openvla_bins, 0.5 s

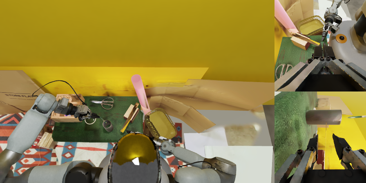R -67 288 1171, -92 -32 22, -6 -45 -89, 30. L -223 154 975, 80 33 50, -9 89 -45, 3. Camera 1261, 1 -42 -91

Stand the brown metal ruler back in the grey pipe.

118 117 134 128 128 128 82 125 137 149 128 133 126 0
